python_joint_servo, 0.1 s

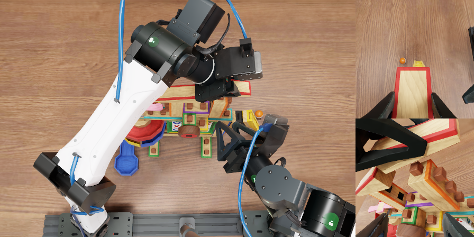R joints 63 37 42 -28 34 54, 199 -76 309, 85 42 -32, 15 -78 -60, 49. L joints -38 107 123 -76 34 43, 277 -87 343, -2 -70 -72, -100 1 2, 31. Camera 26 42 910, 31 -2 -95, -1 -100 2
right.servo_j([1.093, 0.645, 0.726, -0.493, 0.589, 0.936])
right.gripper.move(0.049)
left.servo_j([-0.669, 1.873, 2.148, -1.321, 0.588, 0.744])
left.gripper.move(0.031)

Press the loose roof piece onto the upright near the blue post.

left.servo_j([-0.671, 1.851, 2.115, -1.307, 0.605, 0.757])
left.gripper.move(0.000)
